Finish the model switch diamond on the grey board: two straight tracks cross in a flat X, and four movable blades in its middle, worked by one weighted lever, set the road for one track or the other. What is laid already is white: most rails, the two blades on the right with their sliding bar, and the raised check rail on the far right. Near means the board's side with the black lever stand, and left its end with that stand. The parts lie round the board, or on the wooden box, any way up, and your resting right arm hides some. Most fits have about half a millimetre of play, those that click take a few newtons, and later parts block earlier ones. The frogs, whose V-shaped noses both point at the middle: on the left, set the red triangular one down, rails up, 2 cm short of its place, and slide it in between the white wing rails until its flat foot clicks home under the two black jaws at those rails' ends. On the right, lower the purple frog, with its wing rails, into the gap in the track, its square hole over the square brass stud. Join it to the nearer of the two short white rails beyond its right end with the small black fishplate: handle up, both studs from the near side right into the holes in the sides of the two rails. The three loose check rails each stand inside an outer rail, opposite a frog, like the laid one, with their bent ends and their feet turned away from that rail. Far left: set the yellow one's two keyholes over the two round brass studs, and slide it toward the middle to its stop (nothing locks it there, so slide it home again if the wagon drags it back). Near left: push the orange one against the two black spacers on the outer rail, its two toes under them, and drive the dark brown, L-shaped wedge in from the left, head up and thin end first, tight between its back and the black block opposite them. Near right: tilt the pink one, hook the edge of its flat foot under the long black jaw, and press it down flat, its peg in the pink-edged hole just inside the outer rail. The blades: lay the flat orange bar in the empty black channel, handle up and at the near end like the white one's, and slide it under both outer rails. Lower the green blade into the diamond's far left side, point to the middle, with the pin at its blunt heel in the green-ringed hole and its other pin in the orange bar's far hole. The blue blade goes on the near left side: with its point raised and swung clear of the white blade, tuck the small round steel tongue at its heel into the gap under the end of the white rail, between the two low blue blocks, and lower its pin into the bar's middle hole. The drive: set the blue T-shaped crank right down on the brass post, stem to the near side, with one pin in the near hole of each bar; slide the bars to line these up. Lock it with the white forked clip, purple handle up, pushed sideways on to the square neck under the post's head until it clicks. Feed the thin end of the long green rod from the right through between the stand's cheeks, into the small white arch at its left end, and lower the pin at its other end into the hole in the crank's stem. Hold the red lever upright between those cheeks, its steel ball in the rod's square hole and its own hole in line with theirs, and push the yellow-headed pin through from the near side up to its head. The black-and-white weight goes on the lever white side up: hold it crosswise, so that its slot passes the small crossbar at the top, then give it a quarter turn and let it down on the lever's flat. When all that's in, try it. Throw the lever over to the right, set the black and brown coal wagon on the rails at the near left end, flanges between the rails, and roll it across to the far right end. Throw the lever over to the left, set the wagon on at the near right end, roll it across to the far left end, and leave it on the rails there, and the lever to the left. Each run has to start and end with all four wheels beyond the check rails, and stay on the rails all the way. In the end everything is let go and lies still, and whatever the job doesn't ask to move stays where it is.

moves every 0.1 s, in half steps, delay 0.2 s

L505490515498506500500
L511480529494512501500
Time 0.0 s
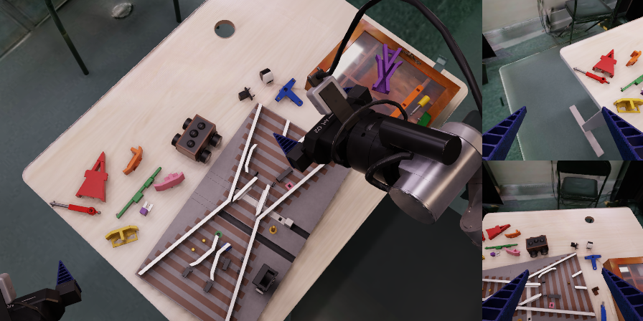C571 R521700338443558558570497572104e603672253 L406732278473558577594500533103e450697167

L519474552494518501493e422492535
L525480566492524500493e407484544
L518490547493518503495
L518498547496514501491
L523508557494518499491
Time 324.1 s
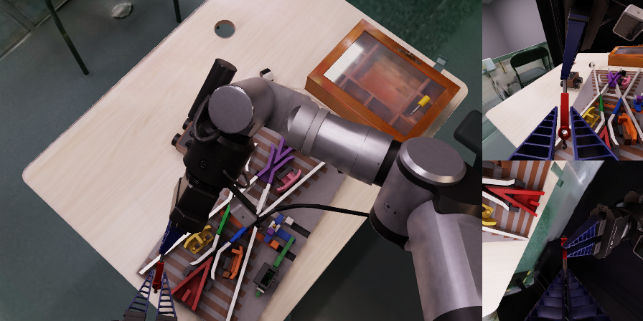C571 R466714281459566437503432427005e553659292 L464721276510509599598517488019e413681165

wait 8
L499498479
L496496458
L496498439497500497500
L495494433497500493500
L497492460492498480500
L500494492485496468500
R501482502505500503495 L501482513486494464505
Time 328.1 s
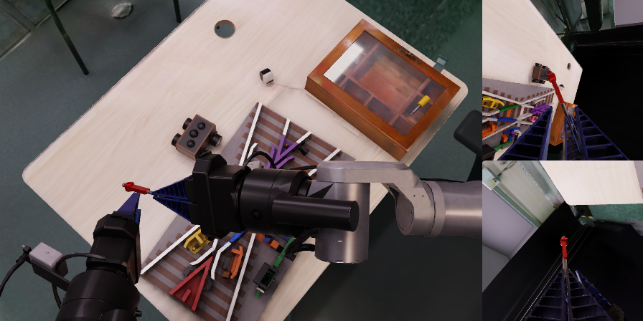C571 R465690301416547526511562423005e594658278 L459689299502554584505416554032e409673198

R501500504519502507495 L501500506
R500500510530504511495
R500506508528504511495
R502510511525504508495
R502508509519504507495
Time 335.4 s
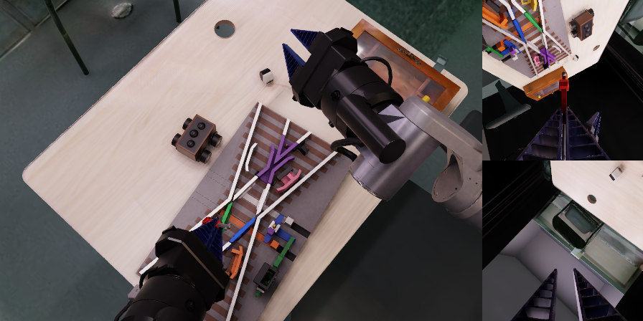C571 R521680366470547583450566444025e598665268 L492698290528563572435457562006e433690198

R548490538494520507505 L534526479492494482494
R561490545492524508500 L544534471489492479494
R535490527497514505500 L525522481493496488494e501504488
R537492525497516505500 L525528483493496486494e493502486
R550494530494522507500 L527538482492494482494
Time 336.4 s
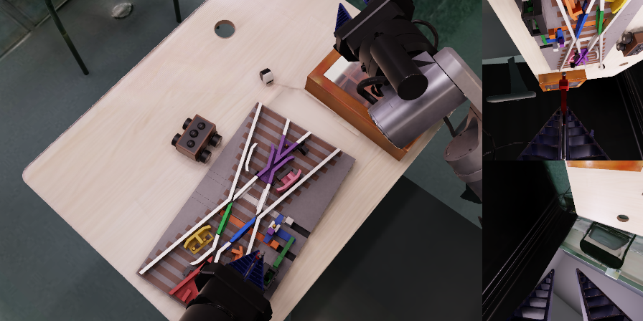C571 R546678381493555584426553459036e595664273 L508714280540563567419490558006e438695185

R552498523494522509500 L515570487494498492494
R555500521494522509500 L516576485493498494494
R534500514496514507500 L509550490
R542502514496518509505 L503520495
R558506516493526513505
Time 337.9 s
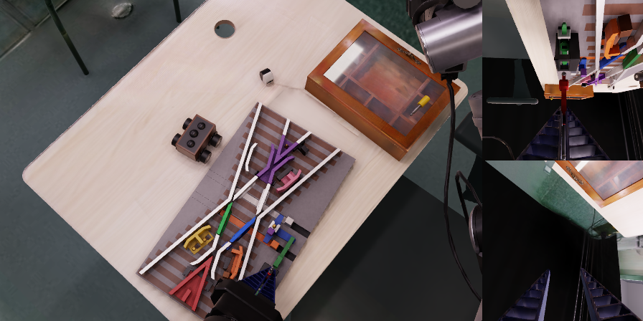C571 R585687388522574564403521508045e589660280 L512730277543563564417501556006e438695180

R534544477487530520500 Le488496507
R528544476487530520500 Le488496507
R521550470485530521500
R516550469485530521500
R507554463485530521500
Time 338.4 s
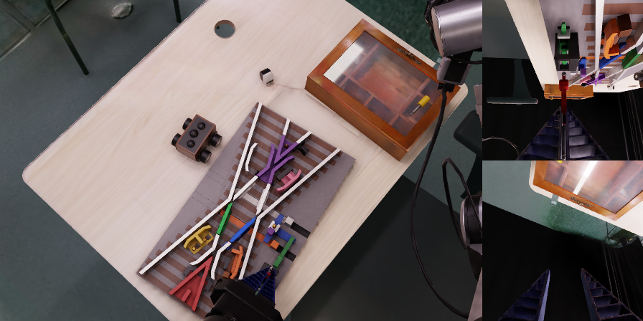C571 R595699382524585547406508534045e586660282 L512730277543563564417500556006e437695181

R500556459485530519500
R492556457485528519500
R486554456485526519500
R489536471489518512500
R484536472489516512500
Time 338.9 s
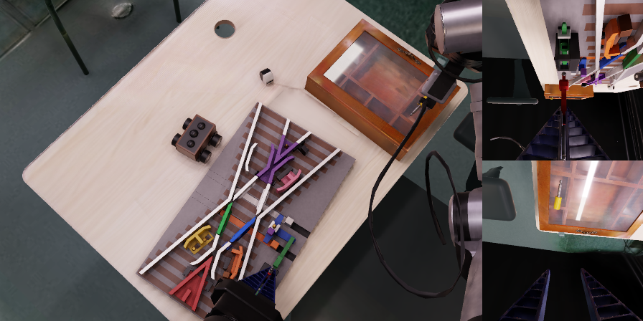C571 R595713371519594529418499557045e583662283 L512730277543563564417501556006e437695181

R477540466489518514500e497508497
R478544464489516514500e497510495
R495542478492510506500 Le490496506
R502540492495506505500 Le490496508
R503534497
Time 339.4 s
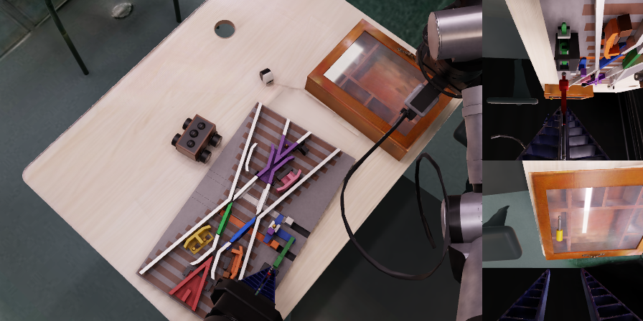C571 R591722364513597519427496568045e581663283 L512730277543563564417501555006e436695181

R500526500
R500522500500502502500
R502518499
R500516500
R500514500
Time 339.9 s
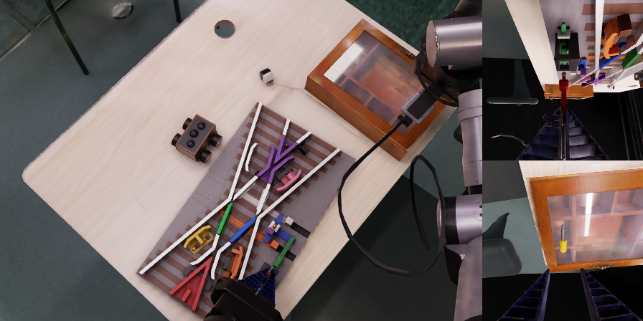C571 R593729364512598517428497570045e580664283 L512730277543563564417501556006e436694182

R498514500498500501500
R500514500
R498508501
hold
hold
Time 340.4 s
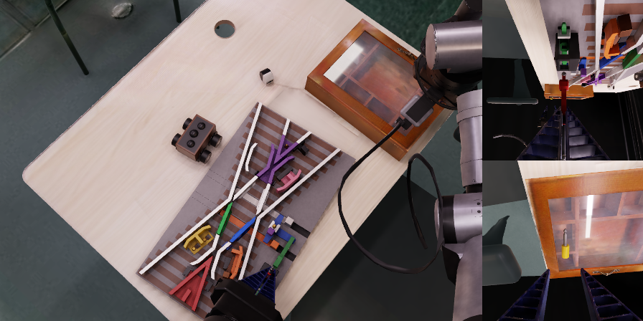C571 R593732363511598516429497570045e579664283 L512730277543563564417500556006e435694182

hold
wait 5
R501508502499502498474
R501516502497502495474
R500520502495502495485
R501520502493502494500
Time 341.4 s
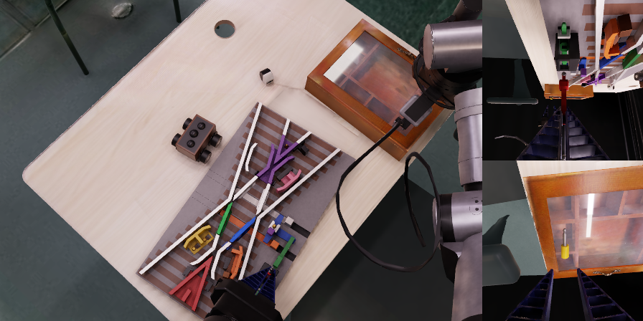C571 R593734364513598516429499570022e578663284 L512730277543563564417500556006e435694182

R500514502495502495500
R501512502495502495500
R501516502495502495500
R501518502495502495500
R502516500495502495500
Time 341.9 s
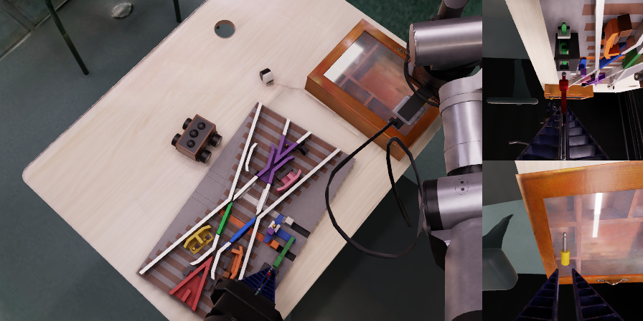C571 R593738365519598511430505571020e572658289 L512730277543563564417500556006e435694182

R502514499495502497500
R502508499
R505506497
R506510501500500500500
R506508501
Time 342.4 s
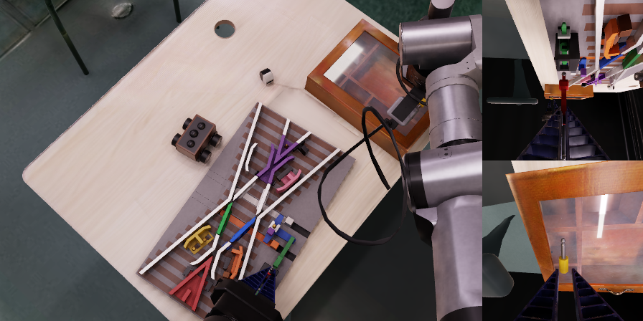C571 R593742365521597509431509572020e565651294 L512730277543563564417500556006e435694182

R504506499
R505508497
R503506497498500500479
R500506498498500500479
R500504498498500500488
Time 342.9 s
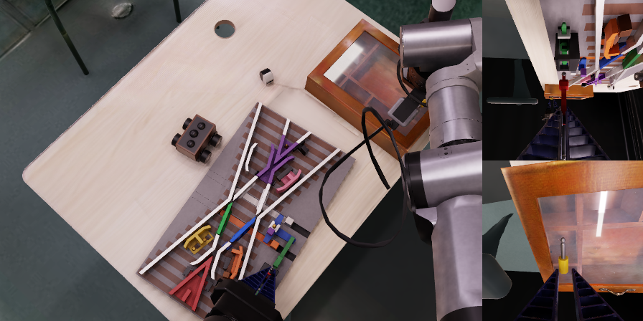C571 R594742366521597510430508571012e565650294 L512730277543563564417500556006e435694182

R500504498498502500488
R500504498498502500488
hold
hold
hold
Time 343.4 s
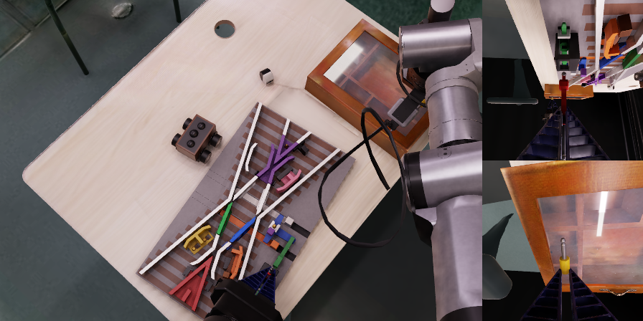C571 R594742366522597510431508572012e565651294 L512730277543563564417500556006e435694182

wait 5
R495492513504498499490
R489478528508496500490
R484468541512494501490
R483462547515494499490
R483460547516494500490e510516492
R479460546514494501490
R472462506504488507490e529532480
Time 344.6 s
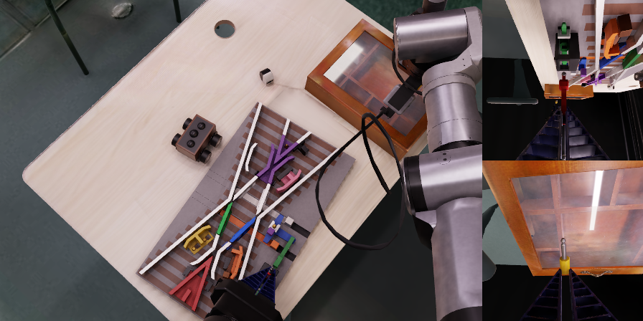C571 R590735375522595521427502569012e567654292 L512730277543563564417500556006e435694182

R467464465493484511490
R471472440489482512490
R479480468496488507490
R481484467494490507490
R471484448489486510490
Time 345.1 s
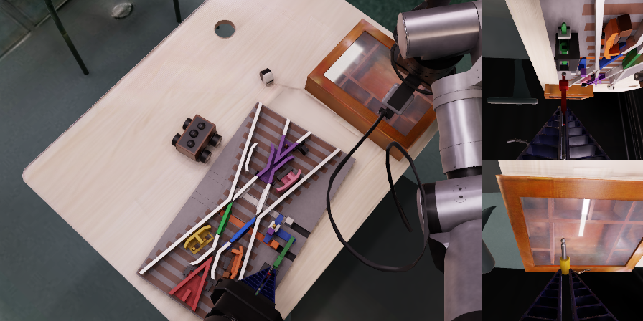C571 R583728370512597520420497560012e574662286 L512730277543563564417500556006e435694182

R467480441489482512490
R482486465494488507490
R482490465494490507490e528504484
R471490448491486512490e536504478
R474486436489482510490
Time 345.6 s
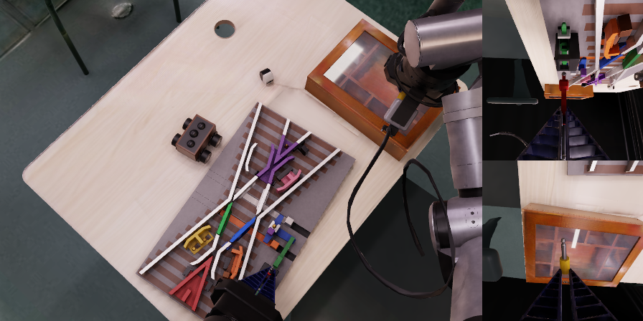C571 R574725358501599513414494551012e579666281 L512730277543563564417500556006e435694182

R486490464493490504490
R482492465494490507490
R472492446489484512490e538494480
R468492435489482514490e546488478
R492494463495490503490
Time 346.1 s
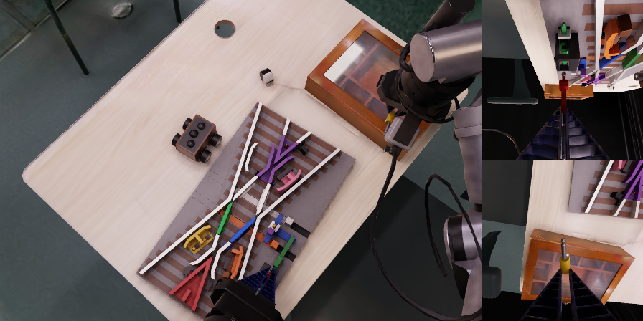C571 R567723345490599503409489539012e585668277 L512730277543563564417500556006e435694182

R485498459493490504490
R474496446489484510490
R468498437489482512490e538486480
R483498461494490507490e540472489
R491502459493488503490
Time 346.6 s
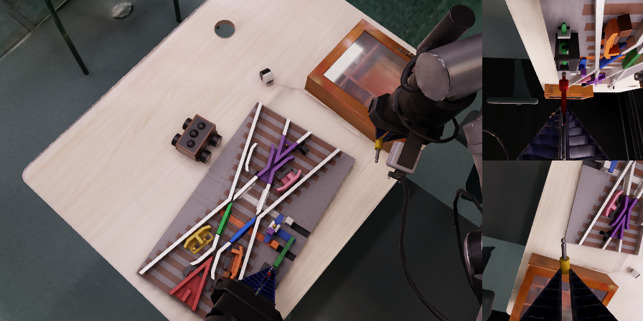C571 R559722332481598493406484529012e591667273 L512730277543563564417500556006e435694182

R474502445489484510490
R468502435487482511490e526488484
R483500461492490506490e530474493
R489504460493490504490
R474506445489484510490
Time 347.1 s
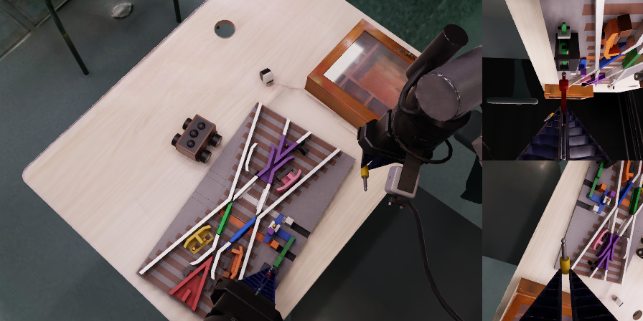C571 R554723320476596484404479519012e598664269 L512730277543563564417500556006e435694182

R469508433489482512490e522486487
R483504461494488507490e526470496
R503504486510452511490
R502500499525412523490
R504500499529402525490e518466504
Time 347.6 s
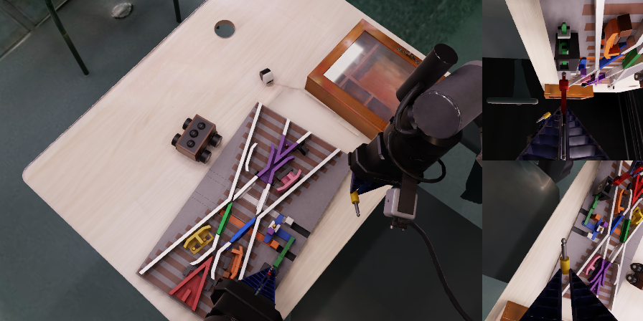C571 R549724309472593475405470496012e603660268 L512730277543563564417500556006e435694182

R504498499529402525490e517462508
R508500500529402525490
R502500500528402527490
R501498502530402528490
R500498500528402527490e498478518
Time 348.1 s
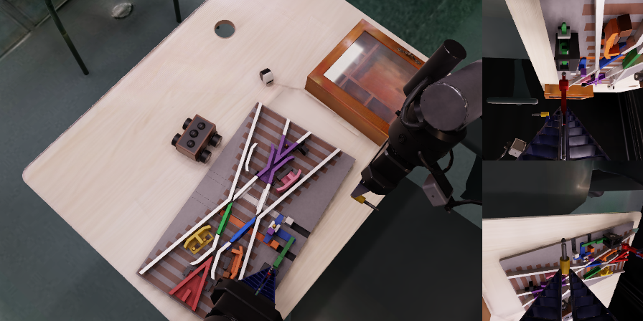C571 R549724309472593475460465416012e604655270 L512730277543563564417500556006e435694182

R500498500528402527490e495474521
R503498505531402526490
R500498502530402528490
R500498502528400527490
R502500500529400525490e491480520
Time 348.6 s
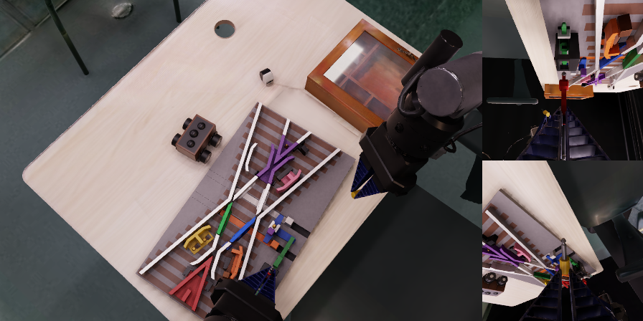C571 R549724309471592474553493416012e602653273 L512730277543563564417500556006e435694182

R500498502530402528490e496472518
R503498503531402526490
R500498500529400525490
R500496500530400528490
R500496500530400528490e504478507
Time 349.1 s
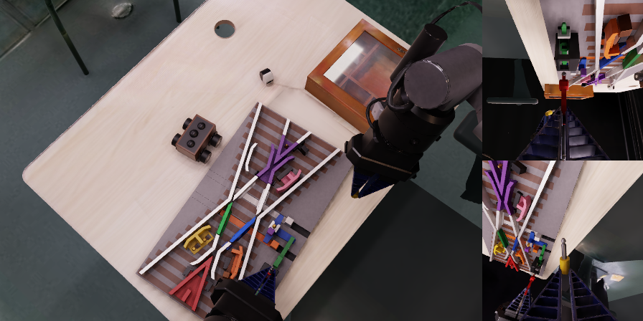C571 R549724309472592474595530506012e600650277 L512730277543563564417500556006e435694182

R488502474511438521490e505480503
R474508446493472513490
R468512435489480512490
R481506458494488507490
R481510458492490506490
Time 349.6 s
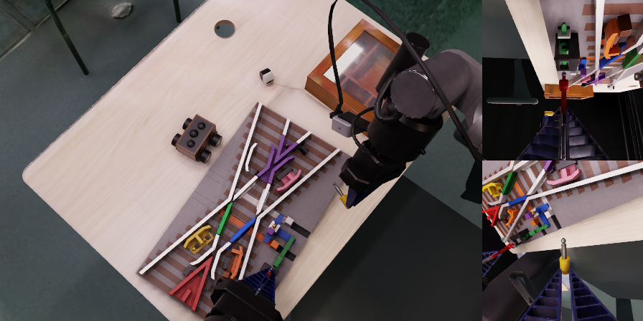C571 R544726301470589467578544545012e600650277 L512730277543563564417500556006e435694182

R474514446489486510490
R467518432487482513490e494514499
R483510459492488506490e498500501
R484514463492488506490
R474518455491486510490
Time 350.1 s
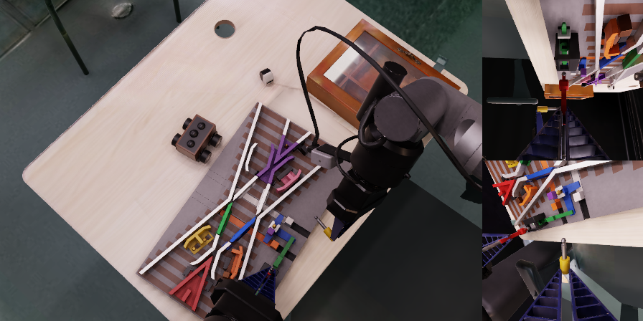C571 R539729289467584456569553549012e599654276 L512730277543563564417500556006e435694182

R468524437487482511490
R483514461492488506490
R484520463492490506490
R477530458491486510490
R473534448487484511490
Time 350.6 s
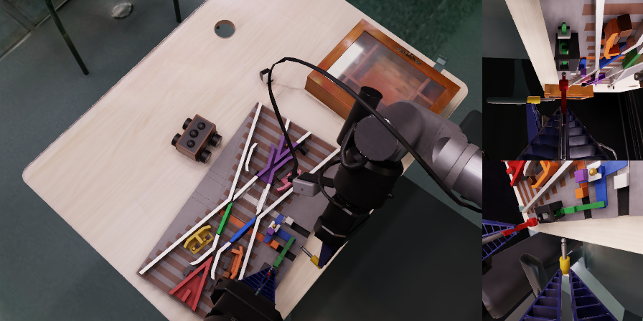C571 R533734278466577446558562553012e595660276 L512730277543563564417500556006e435694182

R485520470492488506490e482512506
R490520481495490505490e484506508
R491524486495492505490
R490524481495494505490
R493520486495494505490
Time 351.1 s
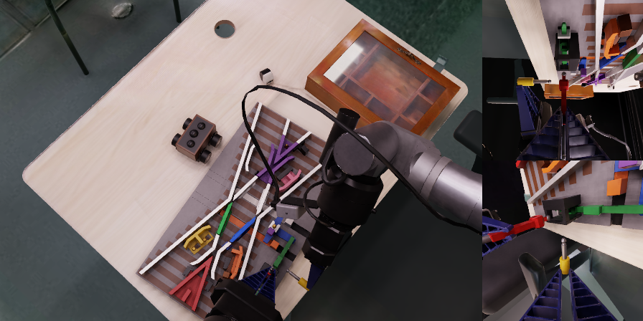C571 R528741269467570437547570553012e590665276 L512730277543563564417500556006e435694182

R494516490497494503490
R496512493498496501490
R495510495498496501490
R497510495498496501490
R497510495497496503490
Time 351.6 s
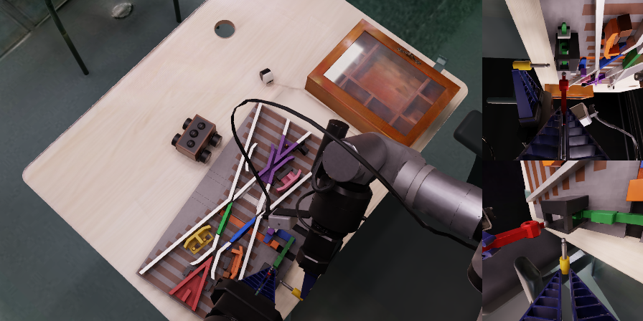C571 R526745266468567433543573553012e586669275 L512730277543563564417500556006e435694182

R497510493497496503490
R499506496e494496509
Re498492510
R503498505
hold
